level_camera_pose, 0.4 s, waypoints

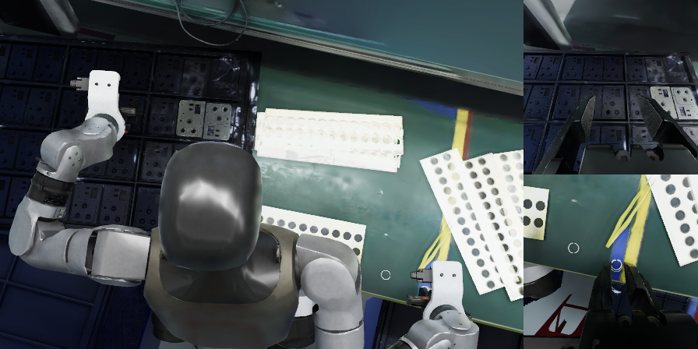R 292 1127 123, 1 87 50, 100 1 -5, 15. L -254 1052 457, 5 70 71, 100 0 -8, 57. Camera 1151, 0 96 29, 100 0 0
R573782281501587550600501495015 L437763364505570571600500492057

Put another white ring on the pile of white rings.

R573783281502587550600501495009 L437763364506570571600500492057
